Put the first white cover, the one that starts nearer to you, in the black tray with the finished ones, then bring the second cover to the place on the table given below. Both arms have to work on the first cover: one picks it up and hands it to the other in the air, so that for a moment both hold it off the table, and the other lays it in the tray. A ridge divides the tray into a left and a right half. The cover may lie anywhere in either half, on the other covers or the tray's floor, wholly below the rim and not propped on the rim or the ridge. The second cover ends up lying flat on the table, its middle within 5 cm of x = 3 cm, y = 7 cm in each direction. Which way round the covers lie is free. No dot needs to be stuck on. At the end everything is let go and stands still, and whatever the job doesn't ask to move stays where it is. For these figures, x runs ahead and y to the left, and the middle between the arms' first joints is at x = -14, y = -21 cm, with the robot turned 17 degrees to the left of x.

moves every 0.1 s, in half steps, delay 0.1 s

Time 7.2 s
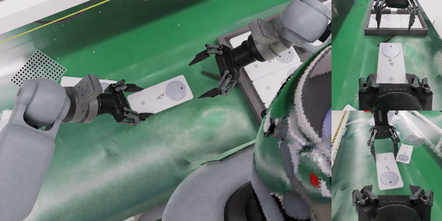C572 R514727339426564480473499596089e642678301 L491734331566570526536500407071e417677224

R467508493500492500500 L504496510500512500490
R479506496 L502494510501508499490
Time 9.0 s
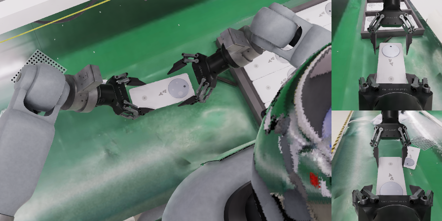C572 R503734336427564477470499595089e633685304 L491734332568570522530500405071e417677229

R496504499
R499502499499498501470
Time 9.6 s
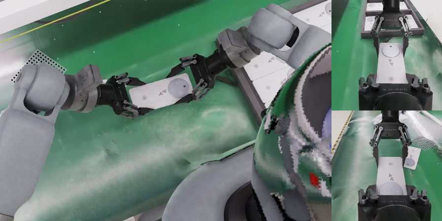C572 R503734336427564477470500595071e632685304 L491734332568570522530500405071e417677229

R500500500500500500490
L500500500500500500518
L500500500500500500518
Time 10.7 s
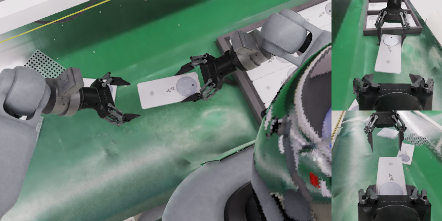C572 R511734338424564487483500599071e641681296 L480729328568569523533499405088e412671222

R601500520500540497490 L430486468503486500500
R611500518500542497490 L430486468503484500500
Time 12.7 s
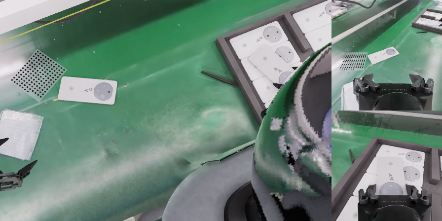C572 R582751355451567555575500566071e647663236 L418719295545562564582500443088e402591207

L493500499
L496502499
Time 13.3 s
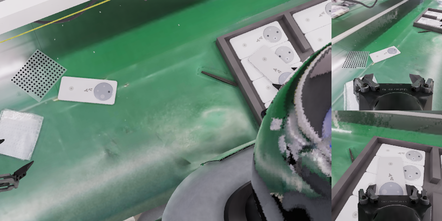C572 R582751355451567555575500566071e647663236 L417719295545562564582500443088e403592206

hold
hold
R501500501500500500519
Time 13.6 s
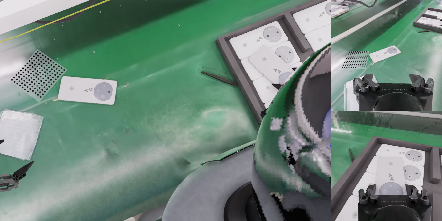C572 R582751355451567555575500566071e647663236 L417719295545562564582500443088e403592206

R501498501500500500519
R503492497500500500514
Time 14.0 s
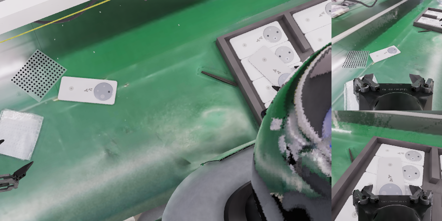C572 R582750354451567555575500566088e647662235 L417719295545562564582500443088e403592206

R515454479
R491440469501494499500
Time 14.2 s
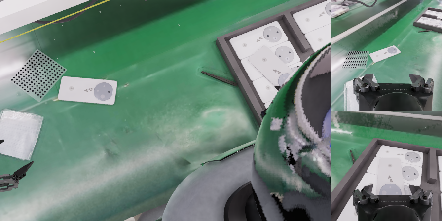C572 R584746352451567556575500566088e647659233 L417719295545562564582500443088e403592206

R466432464501490499500
R420450473501484501500
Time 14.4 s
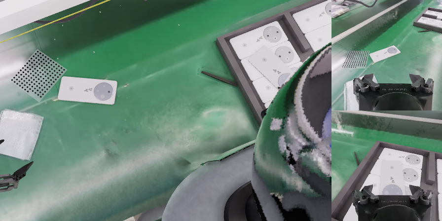C572 R581739349449567554573499569088e648656231 L417719295545562564582500443088e403592206

R389474484503480503500
R371492492501478504500
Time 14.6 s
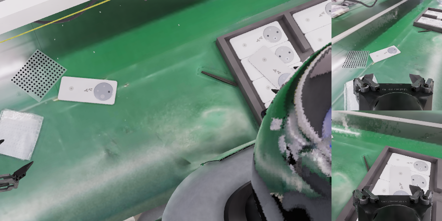C572 R571737347446567551568499573088e649657233 L417719295545562564582500443088e403592206

R370500496501478504500
R370500499501478504500
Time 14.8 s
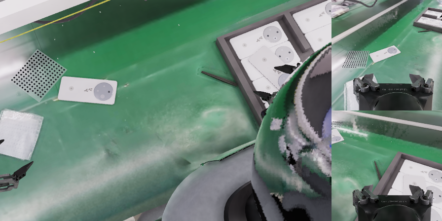C572 R558738347442566547562500578088e649662239 L417719295545562564582500443088e403592206

R371500497501480504500
R371502497503480503500
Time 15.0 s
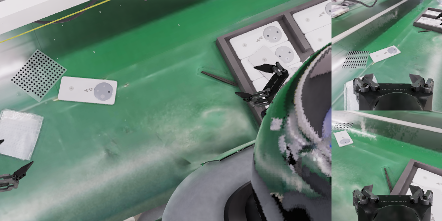C572 R545738346438565543557500582088e648669246 L417719295545562564582500443088e403592206

R373506496501480501500
R374504497500480503500
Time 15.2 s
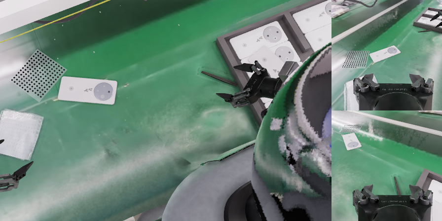C572 R532739346435565539551499586088e645677254 L417719295545562564582500443088e403592206

R374504497501480504500
R374506497501480504500
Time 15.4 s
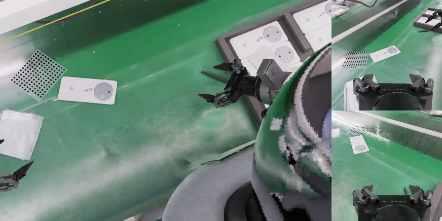C572 R520739346431564535545499590088e640684262 L417719295545562564582500443088e403592206

R373506496500480503500e439560586
R374506497500480503500e432554587
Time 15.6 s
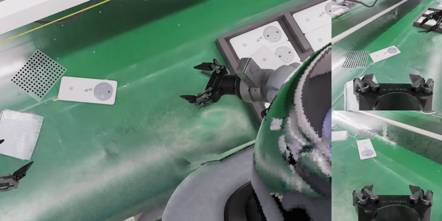C572 R507740345428563530538500592088e633690270 L417719295545562564582500443088e403592206

R376506499501480501500
R377510497500480503500
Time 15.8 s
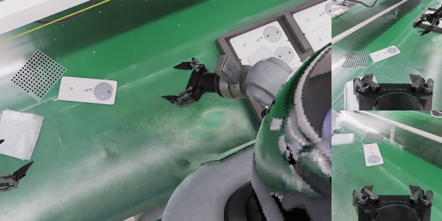C572 R494741345426563525531499595088e626695278 L417719295545562564582500443088e403592206

R375510496500480503500
R378520499500480500500
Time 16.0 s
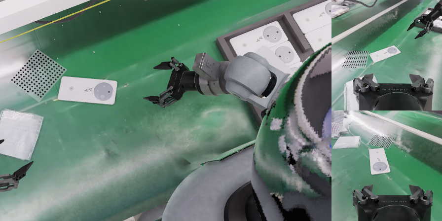C572 R481741345424562520525500597088e617699285 L417719295545562564582500443088e403592206

R380524497500480500500
R398530501500484500500
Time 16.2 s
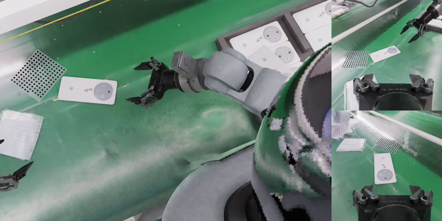C572 R469743344422561514517499598088e607702292 L417719295545562564582500443088e403592206

R412534501500488500500
R435534501500490500500
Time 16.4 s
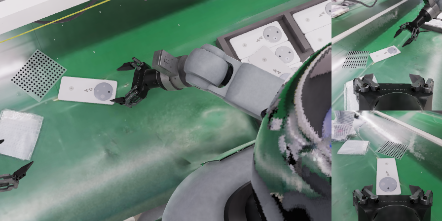C572 R460746345422561511513499599088e600703296 L417719295545562564582500443088e403592206

R452530498499492499500
R473524502
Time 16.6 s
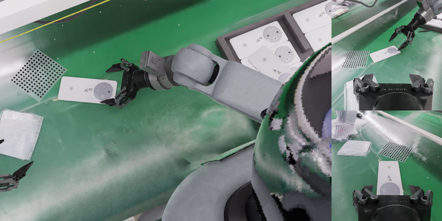C572 R454749344421561508510499599088e595703299 L417719295545562564582500443088e403592206

R482514499
R493508499e500494520
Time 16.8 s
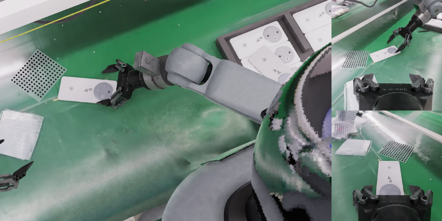C572 R452751344421561508510500600088e593703300 L417719295545562564582500443088e403592206

R497504500e506494520
hold
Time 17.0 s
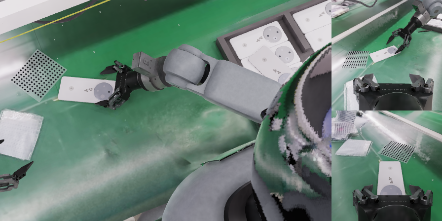C572 R452751344421561508510500600088e593703301 L417719295545562564582500443088e403592206

hold
hold
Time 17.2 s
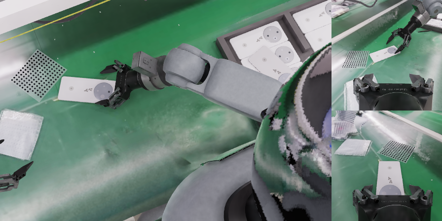C572 R452751344422561508509500600088e593702302 L417719295545562564582500443088e403592206

hold
R503506497500498500495
R504510496500498500495
R504510499
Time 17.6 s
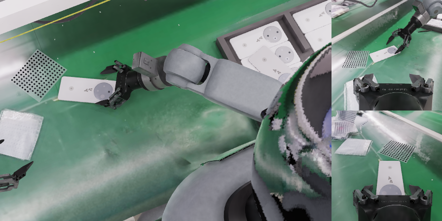C572 R452752344421561507509499600085e593702302 L417719295545562564582500443088e403592206

R503508497
R504512496e511494511
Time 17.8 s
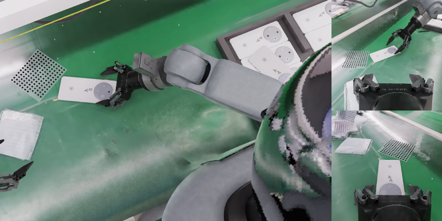C572 R452752344421561507509499600084e594702303 L417719295545562564582500443088e403592206

R506512494e513492515
R506512500
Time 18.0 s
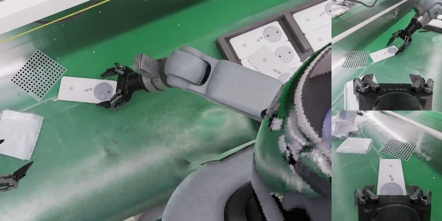C572 R453754344421561507509500600084e595702304 L417719295545562564582500443088e403592206

R500510500
R500508500
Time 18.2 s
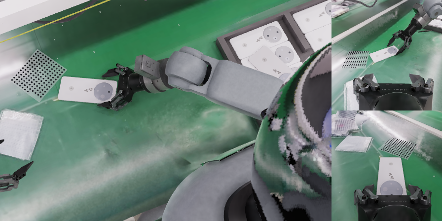C572 R453755344421561507509500600084e595701304 L417719295545562564582500443088e403592206

R500508500
R499508499e506494514
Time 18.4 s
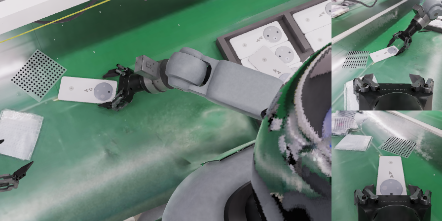C572 R453755344421561507509500600084e595701305 L417719295545562564582500443088e403592206

R499510499e506494517
R503512500
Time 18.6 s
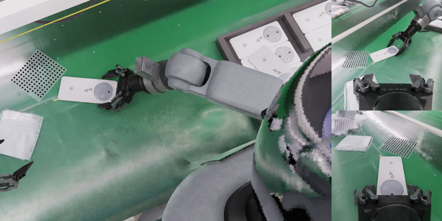C572 R452755344421561507508500600084e595701306 L417719295545562564582500443088e403592206

R504516501
R506520500
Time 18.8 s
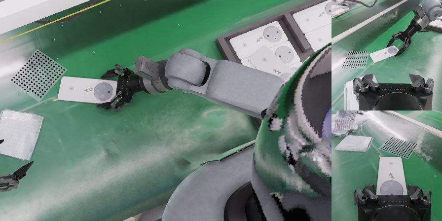C572 R452755344420560507508499600084e595700306 L417719295545562564582500443088e403592206

R500500500500500500500
R500500500
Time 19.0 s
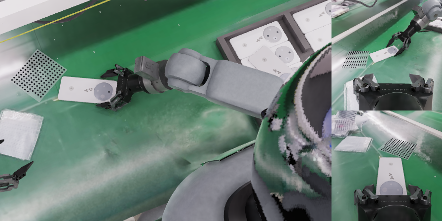C572 R452755344420560507508499600084e595700306 L417719295545562564582500443088e403592206

hold
hold
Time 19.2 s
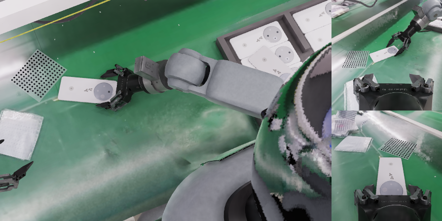C572 R452755344420560507508499600084e595700306 L417719295545562564582500443088e403592206

R501502499
R501500499
R500498500500500500476
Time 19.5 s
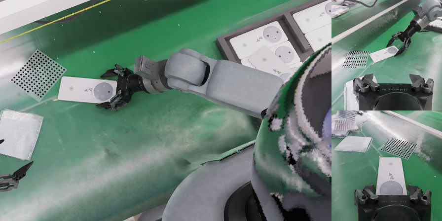C572 R452755344420560507508499600084e595700306 L417719295545562564582500443088e403592206

R500498500500500500476
R501500501500500500483e506494511
